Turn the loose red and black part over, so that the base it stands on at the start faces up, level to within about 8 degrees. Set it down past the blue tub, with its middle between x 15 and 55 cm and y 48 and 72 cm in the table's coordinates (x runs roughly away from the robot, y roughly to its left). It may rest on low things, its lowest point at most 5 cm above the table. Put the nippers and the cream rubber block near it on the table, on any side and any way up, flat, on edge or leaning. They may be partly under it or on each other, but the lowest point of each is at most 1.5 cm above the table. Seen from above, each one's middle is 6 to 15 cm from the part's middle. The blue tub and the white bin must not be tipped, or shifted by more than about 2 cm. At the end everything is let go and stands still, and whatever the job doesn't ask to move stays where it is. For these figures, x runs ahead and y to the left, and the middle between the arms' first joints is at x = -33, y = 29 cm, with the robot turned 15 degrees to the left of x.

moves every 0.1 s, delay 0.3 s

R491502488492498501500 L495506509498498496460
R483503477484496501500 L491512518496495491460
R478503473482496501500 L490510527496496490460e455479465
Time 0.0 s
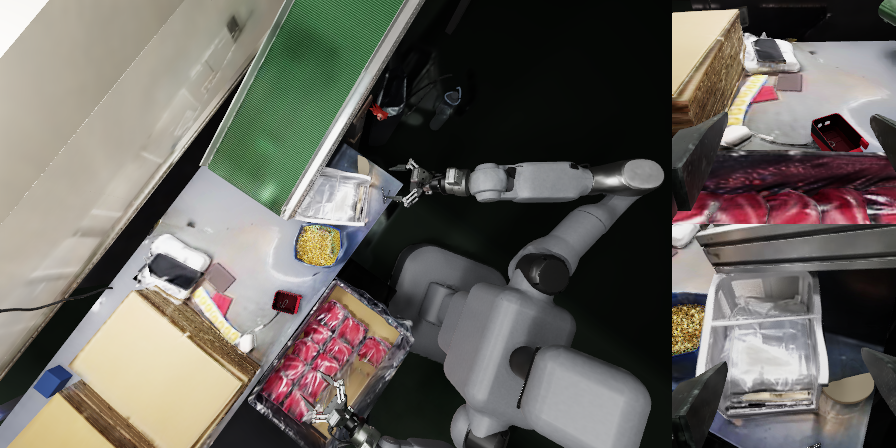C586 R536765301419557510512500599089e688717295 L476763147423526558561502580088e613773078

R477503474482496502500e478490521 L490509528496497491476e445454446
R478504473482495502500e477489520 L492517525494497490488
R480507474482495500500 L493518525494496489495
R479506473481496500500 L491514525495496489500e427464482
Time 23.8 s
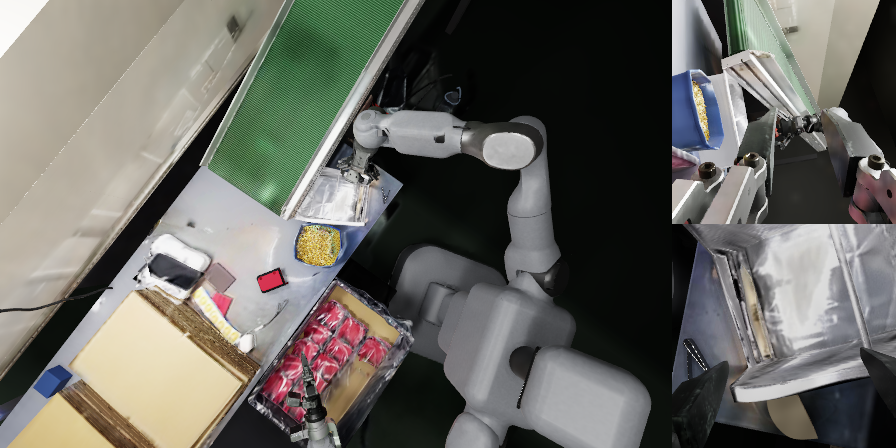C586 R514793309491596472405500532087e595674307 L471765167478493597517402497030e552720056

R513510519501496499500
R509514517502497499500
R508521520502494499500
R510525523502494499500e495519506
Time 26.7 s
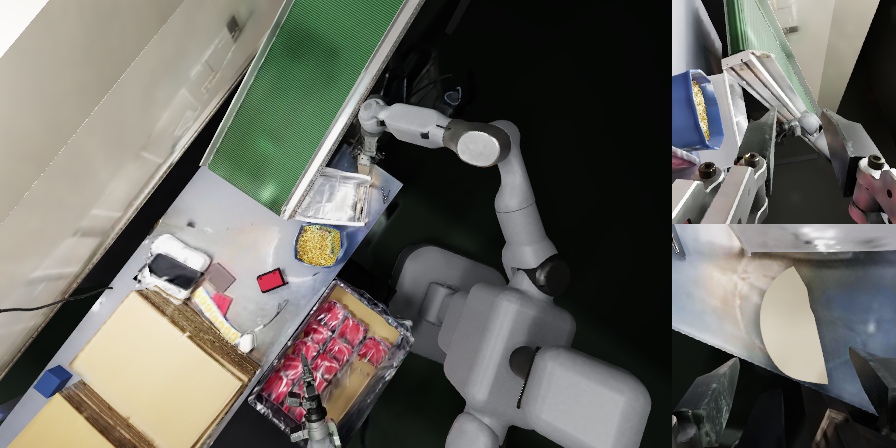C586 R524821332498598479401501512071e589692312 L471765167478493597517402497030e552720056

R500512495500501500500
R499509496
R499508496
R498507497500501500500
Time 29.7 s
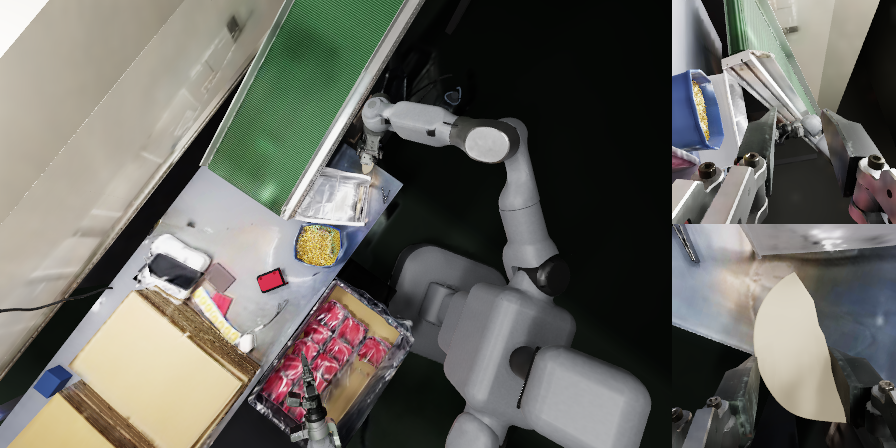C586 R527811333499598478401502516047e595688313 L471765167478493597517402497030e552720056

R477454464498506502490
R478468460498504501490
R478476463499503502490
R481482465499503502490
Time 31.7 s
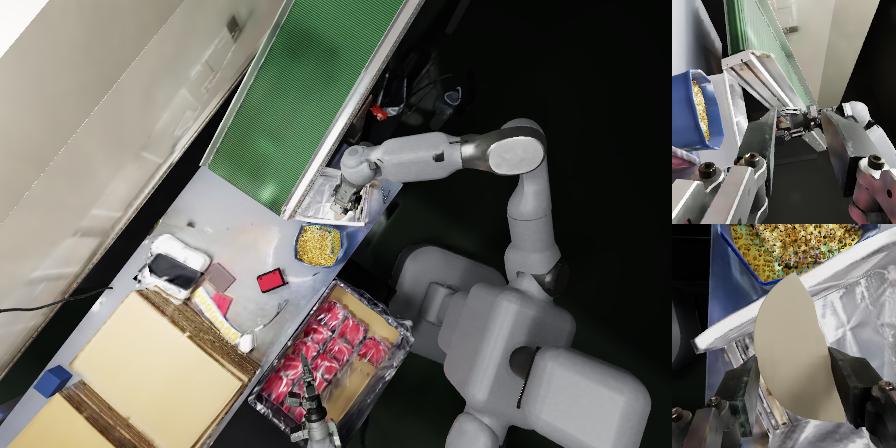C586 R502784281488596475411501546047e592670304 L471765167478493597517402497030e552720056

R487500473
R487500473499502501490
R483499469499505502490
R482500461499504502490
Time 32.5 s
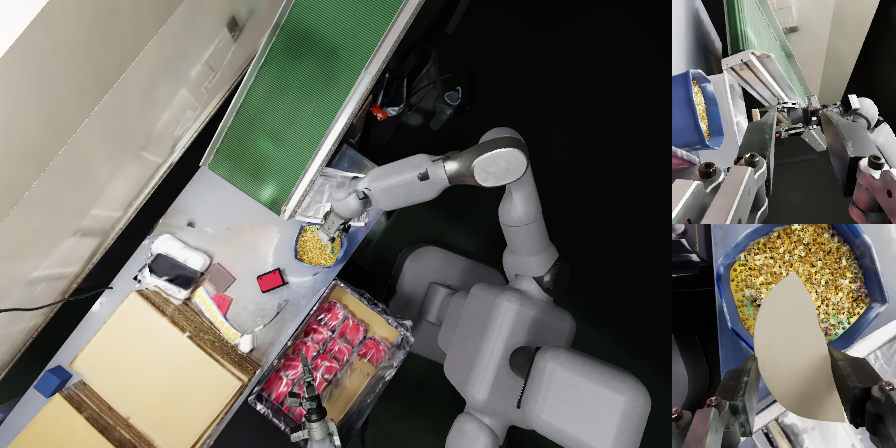C586 R492786261483595474417501556047e583670299 L471765167478493597517402497030e552720056

R487499473
R487499473499502502490e484489477
R483499469499504502490e480486470
R483500466501504501490
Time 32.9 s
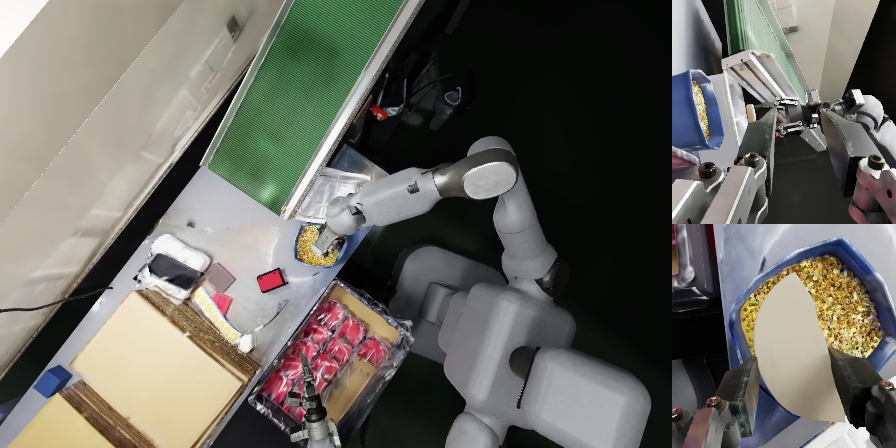C586 R487787249482595474420501561047e576668292 L471765167478493597517402497030e552720056

R487499477501503501490
R486500474500502501490
R483502469499504502490e482497476
R481503461499504502490e480498472
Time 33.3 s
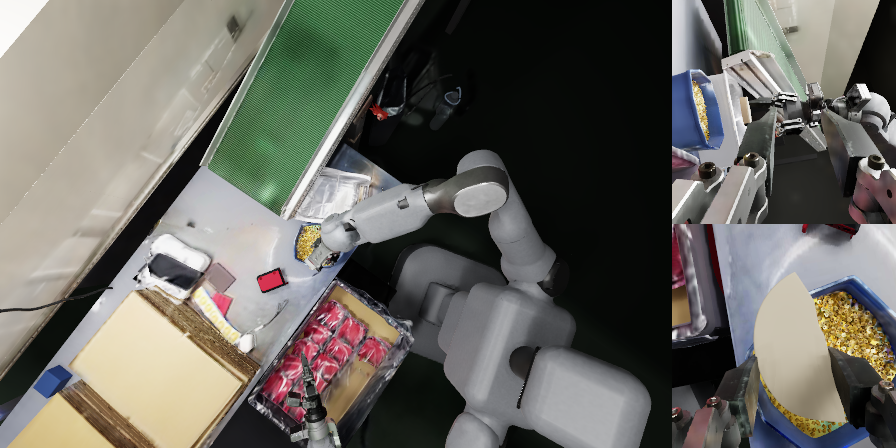C586 R483788239479594475424501565047e570666284 L471765167478493597517402497030e552720056

R488502476
R486506478500502501490
R482513474499504501490
R482517466498504501490
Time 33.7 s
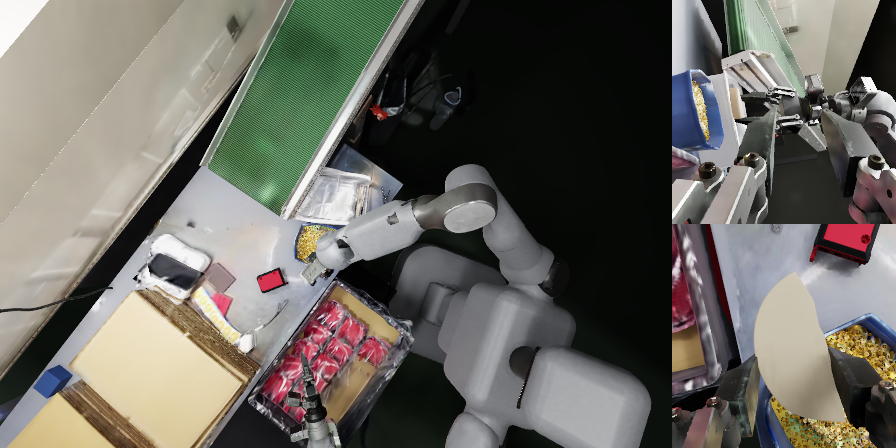C586 R478789227477594475428500569047e563667276 L471765167478493597517402497030e552720056

R488511476
R488515482499502501490
R484522483499503502490
R484530479499503501490
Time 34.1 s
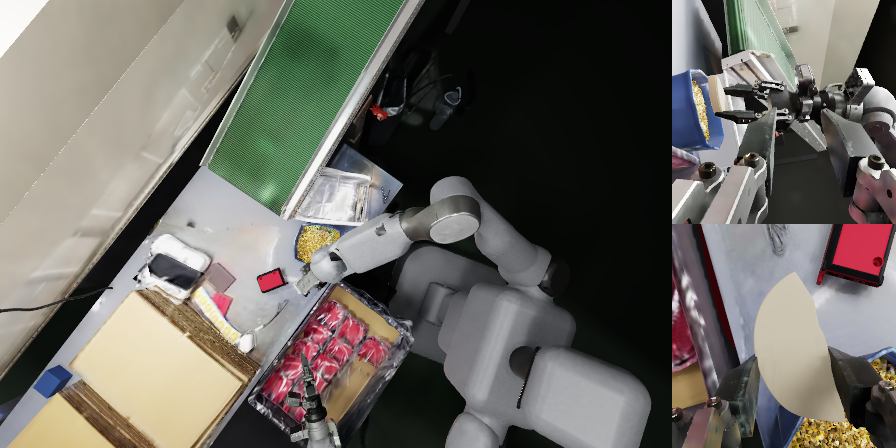C586 R473795218475594475432501573047e557672272 L471765167478493597517402497030e552720056

R489520484
R488520487499502501490
R485525487499503502490
R487531485e486534496
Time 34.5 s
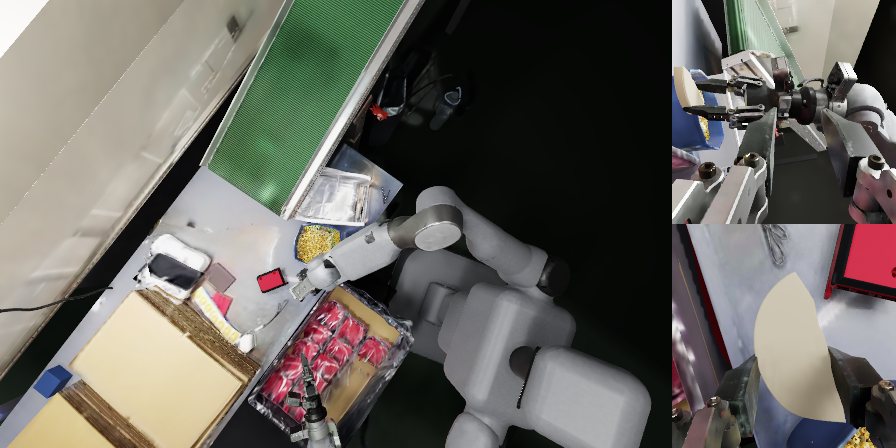C586 R468804214473593476435500576047e552678268 L471765167478493597517402497030e552720056

R491523488e490529500
R493518491498502500490
R493516494
R495516493
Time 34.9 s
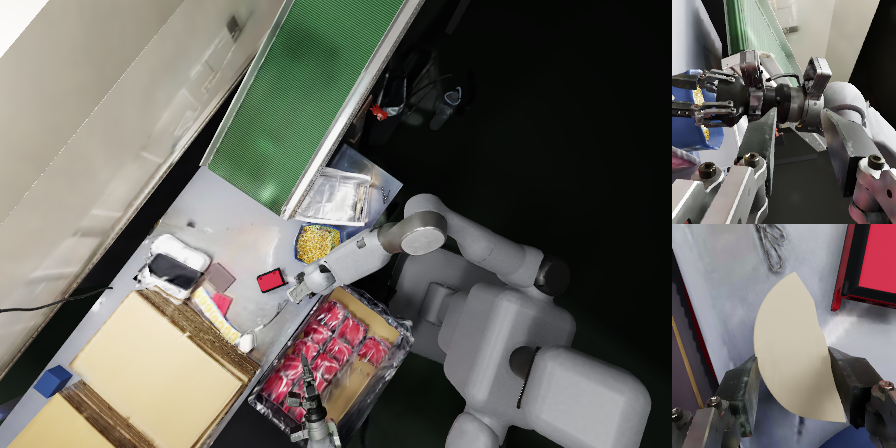C586 R464814211472593477437500577047e547687266 L471765167478493597517402497030e552720056

R495513494
R496510496e498516503
R496507496e499515505
R496505494
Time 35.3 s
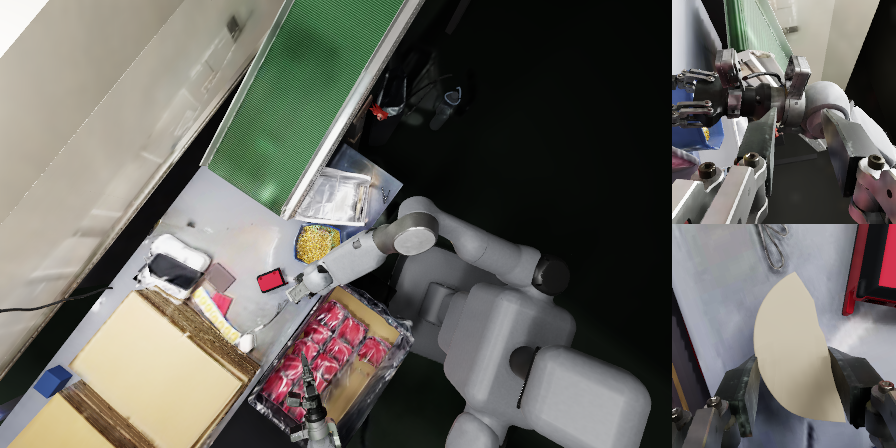C586 R463821210472593476438501578047e545695266 L471765167478493597517402497030e552720056

R495504496
R495504497
R496504495
R497503495500501501490
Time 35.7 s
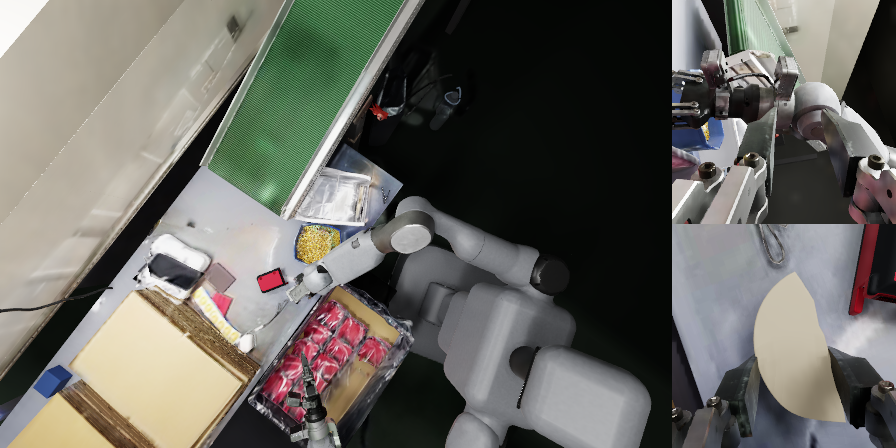C586 R462825209472593477438501578047e544699266 L471765167478493597517402497030e552720056

R497501496e500506503
R498499496e501505503
R498497496
R497497498
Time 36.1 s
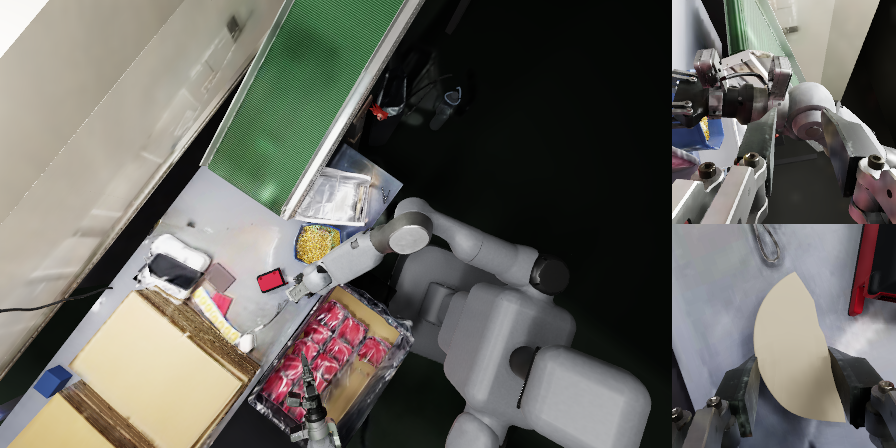C586 R462828209471593478438500579047e544701266 L471765167478493597517402497030e552720056

R497497497
R496497497
R497497497
R497497497
R497497497
R497497497
R497497497
R497497497
R497497498
R498498499
hold
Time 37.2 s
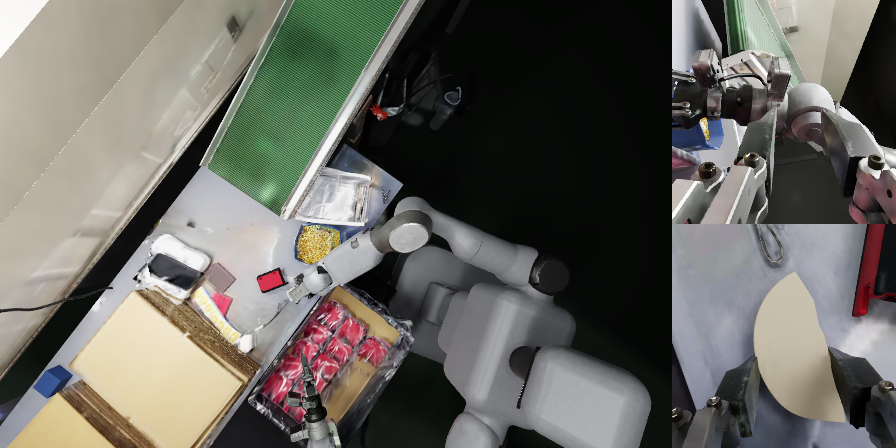C586 R462827209471593477439500579047e544702267 L471765167478493597517402497030e552720056

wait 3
R499499499500500500514
R499499499500500500513
R500500499500500500512
R501500500500500500505
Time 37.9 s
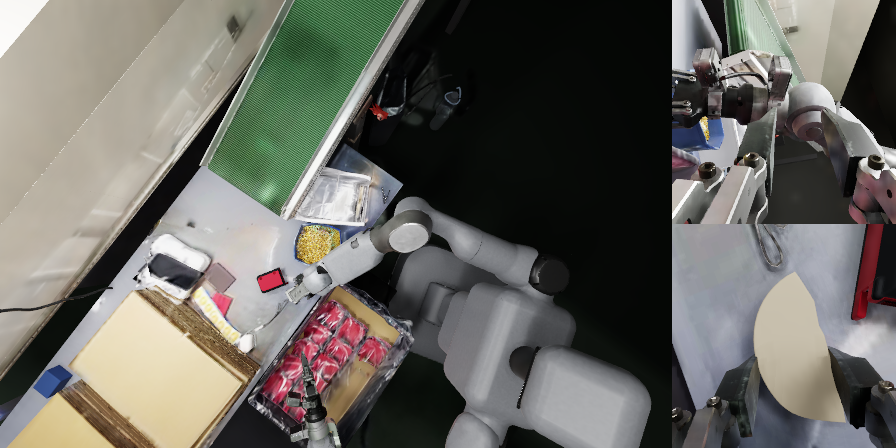C586 R461827208471593477439500579047e544702267 L471765167478493597517402497030e552720056

hold
hold
hold
hold
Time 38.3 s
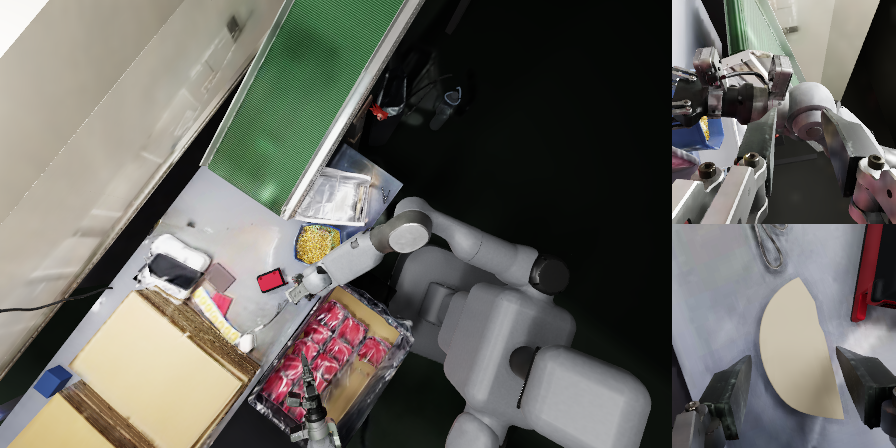C586 R461827208471593477439500579059e545701267 L471765167478493597517402497030e552720056

R502477503499498501500
R504455506499496501500
R511447518499494502500
R520452526499494502500
R529461534499494501500
R531464537499493501500
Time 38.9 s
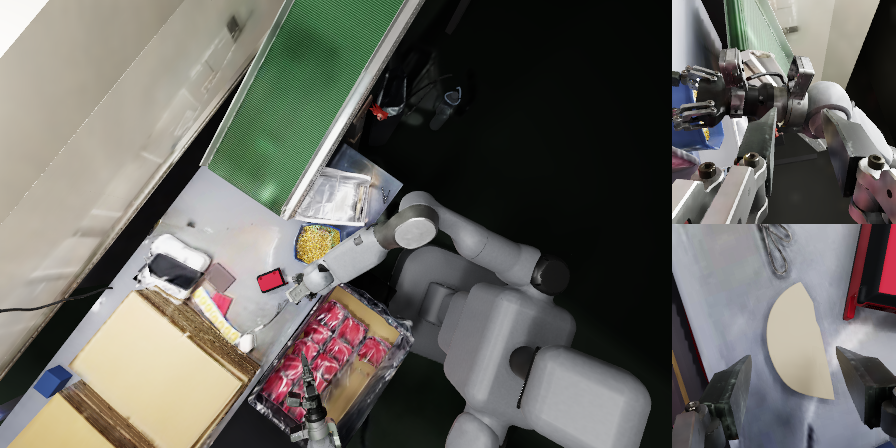C586 R463816210471592475436501576059e548695271 L471765167478493597517402497030e552720056

R532466538499494500500
R532466538500494501500e538462521
R532467538499494501500e540463517
R534469541500493501500
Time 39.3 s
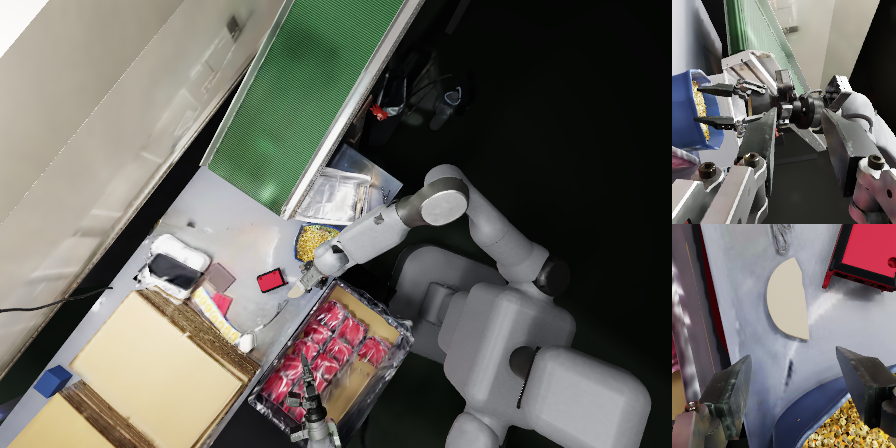C586 R475799224472591470428501569059e562679284 L471765167478493597517402497030e552720056

R529478539500495501500
R526485532499496501500
R525490528499496500500
R516494519e517492506
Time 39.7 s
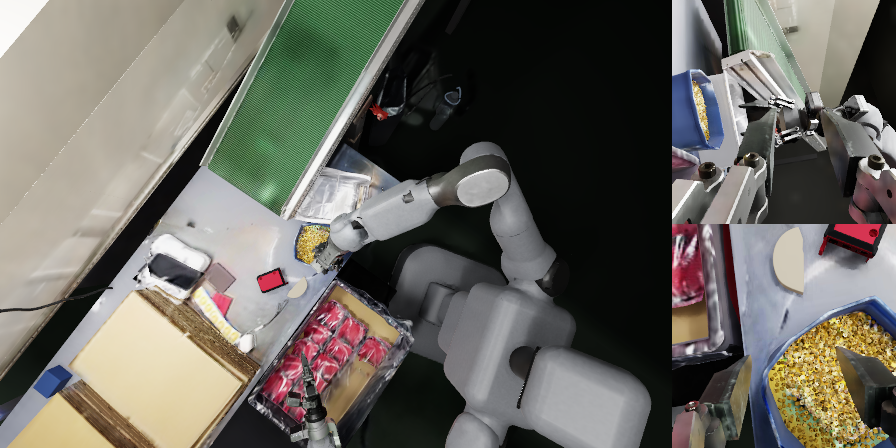C586 R487787238473590466421500561059e576668292 L471765167478493597517402497030e552720056

R516497519499497500500
R523500524499495500500
R526501531499496500500
R517500520
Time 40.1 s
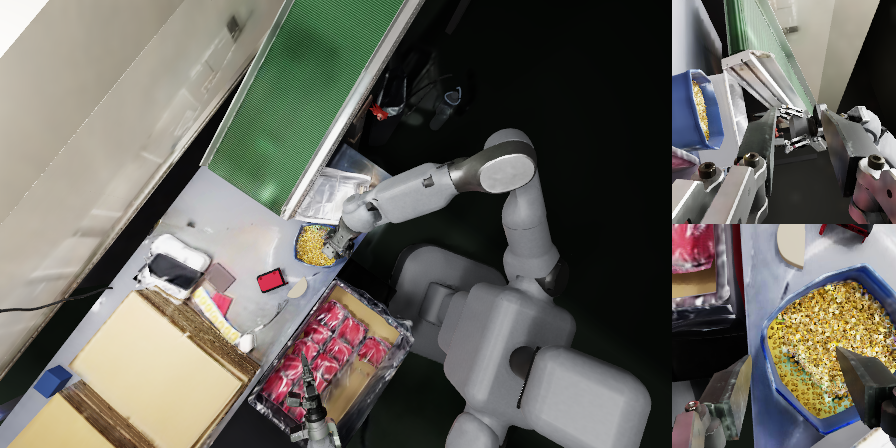C586 R494784245475590464418500558059e586666297 L471765167478493597517402497030e552720056

R517503520499497500500
R522506523499495500500
R526508531499496500500
R517505519
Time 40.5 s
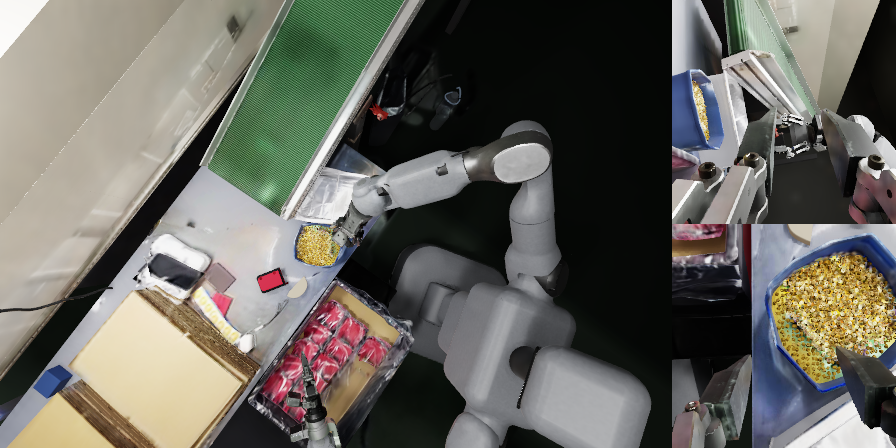C586 R502784255477589461414500551059e594666302 L471765167478493597517402497030e552720056

R517505519499498500500
R522506523499496500500e521511513
R526509530499496500500e525514515
R515505519
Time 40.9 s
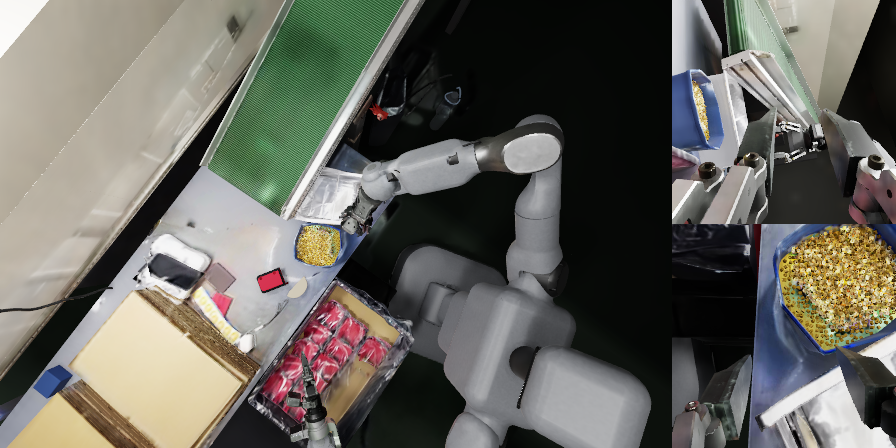C586 R510786263478588458411500546059e602668306 L471765167478493597517402497030e552720056

R516505520499498500500
R521506524499495500500
R525509531499496499500
R516506521
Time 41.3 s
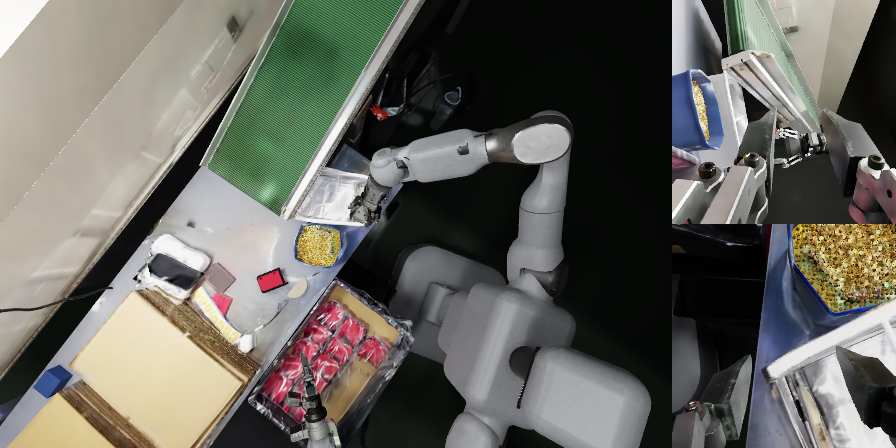C586 R517788271480588456409500542059e608671310 L471765167478493597517402497030e552720056

R516506520499498500500
R521507524499495501500
R525509531499496500500
R516506520
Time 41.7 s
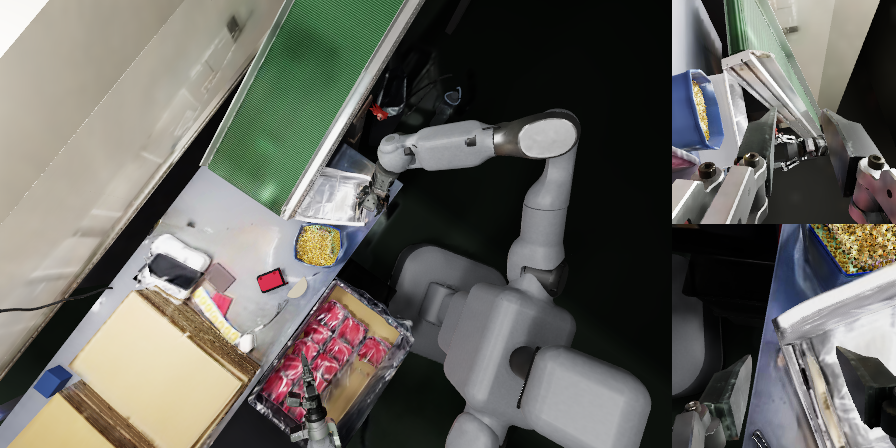C586 R524790280482587454407500536059e613674312 L471765167478493597517402497030e552720056

R515510519499498500500e511513506
R520514522499496500500e511516507
R523519527499496499500
R516513517
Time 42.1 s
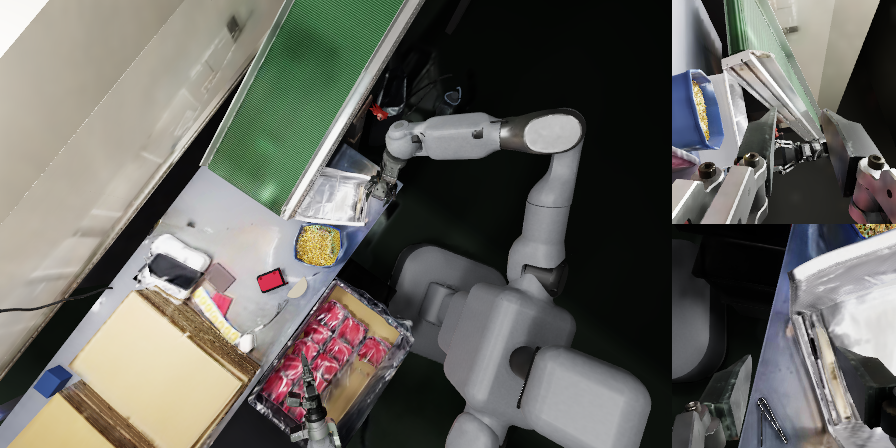C586 R532793289485586452404500529059e619678315 L471765167478493597517402497030e552720056

R514518515499498499500
R516525516499496500500
R519530519499496499500
R513521513
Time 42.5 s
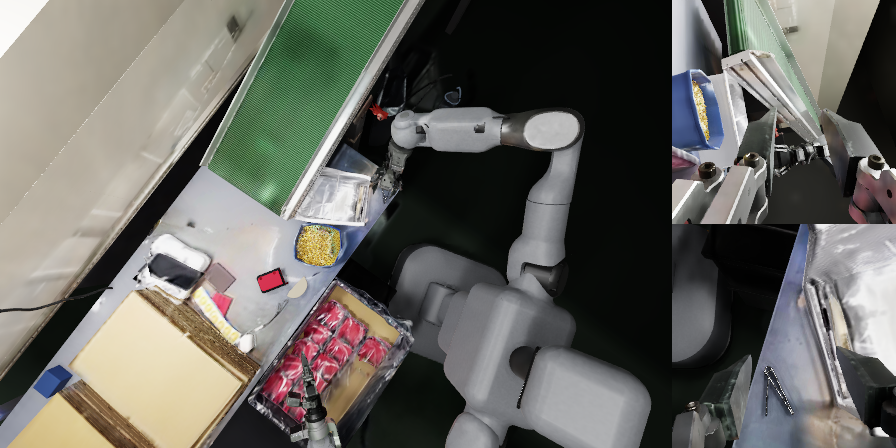C586 R538798296487586450403500525059e621682316 L471765167478493597517402497030e552720056

R509519510500499499500
R507518508
R508518507500498499500
R506515505
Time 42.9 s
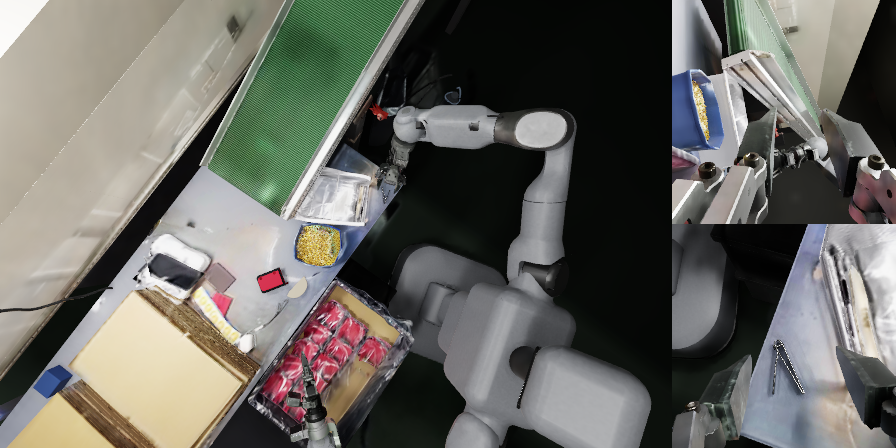C586 R543807302489585448402500520059e619686318 L471765167478493597517402497030e552720056

R505513505e500511503
R504510504500499499500e502511503
R504508503
R504508503
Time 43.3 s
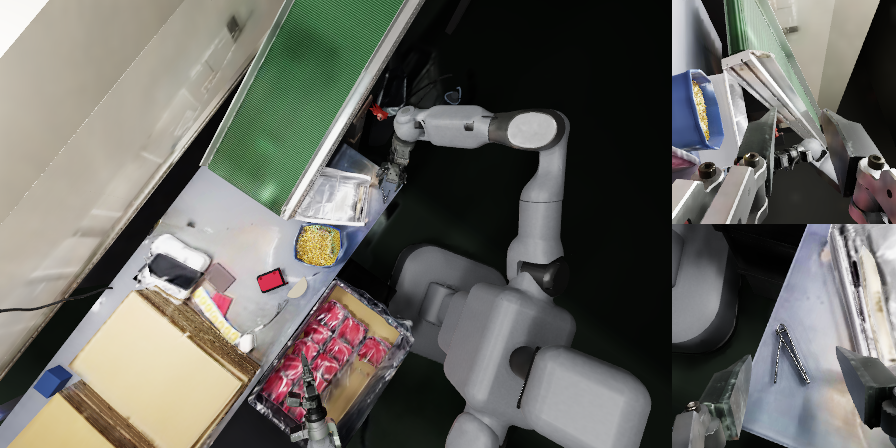C586 R545813304490585448402500518059e617689319 L471765167478493597517402497030e552720056

R504508503500499500500
R504508503
R503507503
R502504502
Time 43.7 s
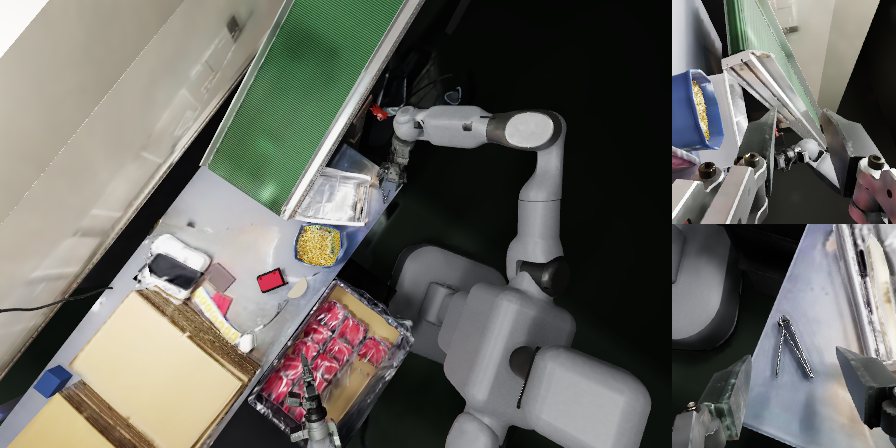C586 R546815305491585448401500517059e617692319 L471765167478493597517402497030e552720056

R501502501e503506502
Re503505501
R502501500
R503502500
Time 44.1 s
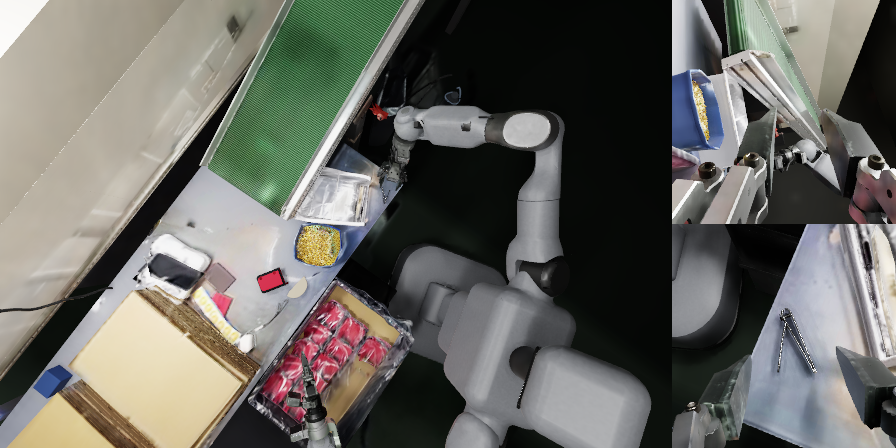C586 R546816306491585448401500517059e617693319 L471765167478493597517402497030e552720056

R502502501
R502501501
R502501500
R502501500
R502501500
R502501501
R502501501
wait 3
R501511495500500500487
R500519490500500500487
R501521487499499499490
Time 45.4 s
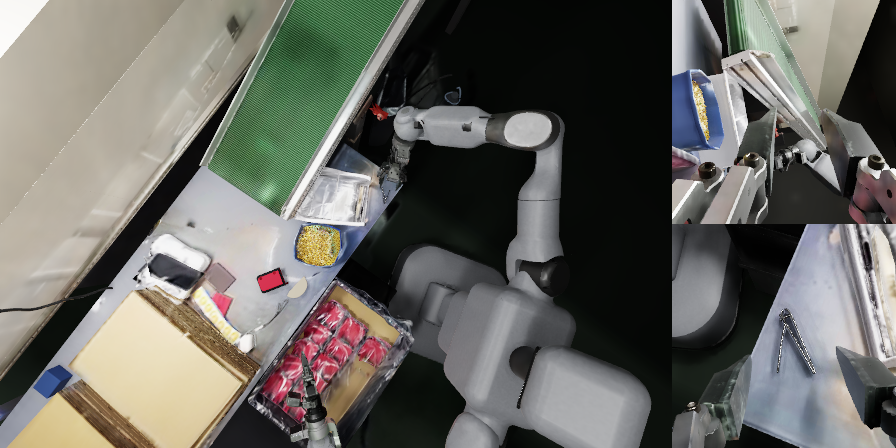C586 R546817305491585448401500517059e617694320 L471765167478493597517402497030e552720056

R500512491
R499509493e498508501
R498509494e500508502
R498510493
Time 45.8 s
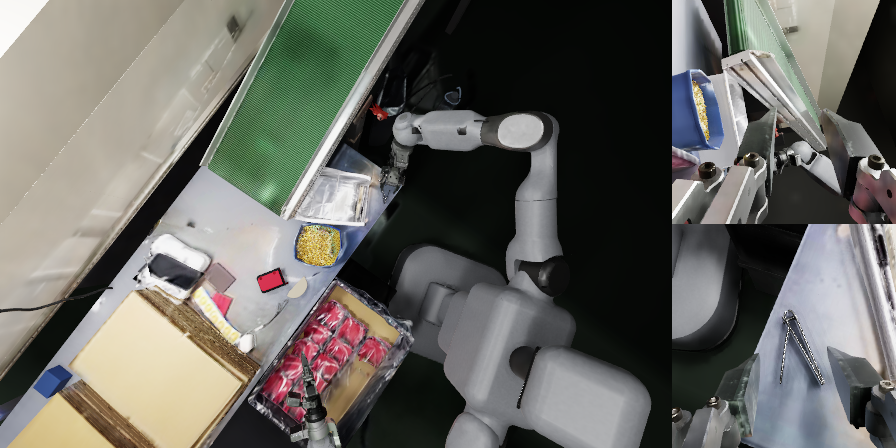C586 R547823303491585447401500517047e615695320 L471765167478493597517402497030e552720056

R500509494
R500508495
R499506495
R499506495
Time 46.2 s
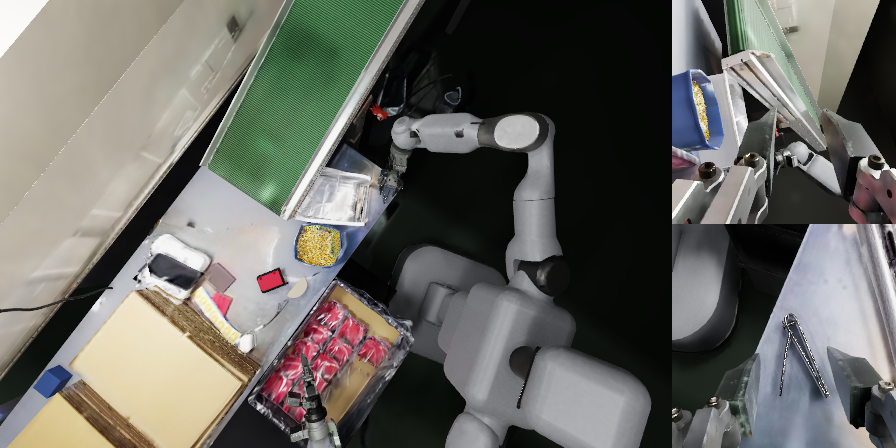C586 R546826301491585447401500517047e614698320 L471765167478493597517402497030e552720056

R499506495
R499505496e501507501
R499503497e503506501
R499501498
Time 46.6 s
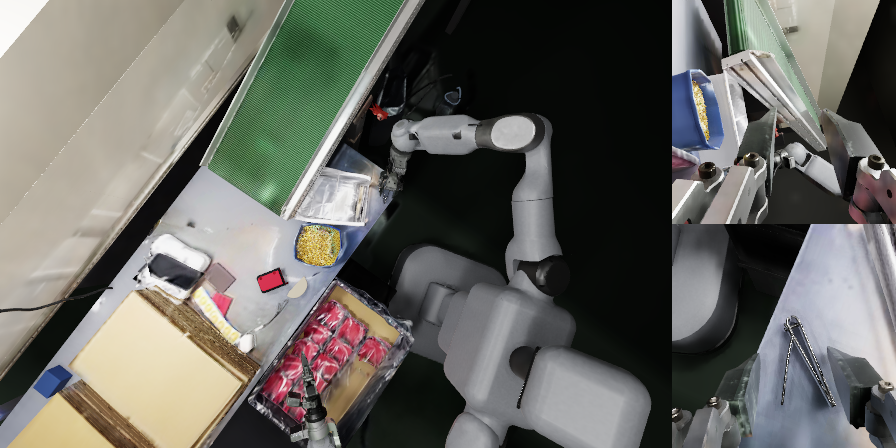C586 R546828299491585447401500517047e613699320 L471765167478493597517402497030e552720056

hold
hold
hold
R500500500500500500460
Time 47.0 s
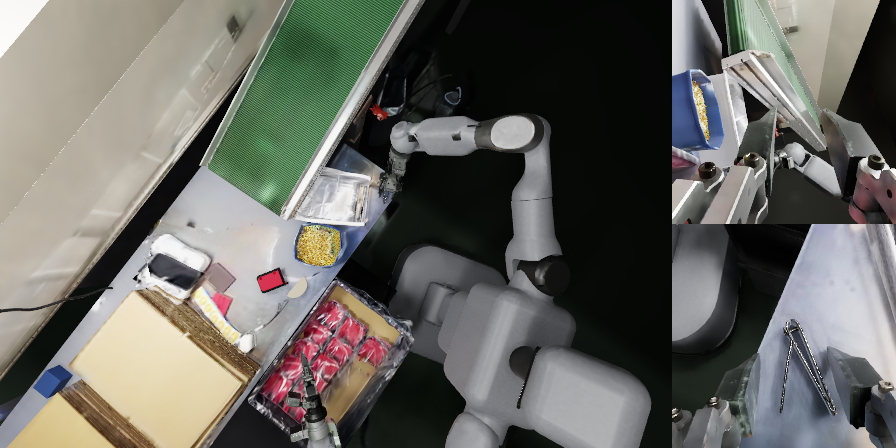C586 R546829299491585447401500516047e613700320 L471765167478493597517402497030e552720056

R500500500500500500460
R501500500500500500462
R500500500500500500481
R500500499500500500489
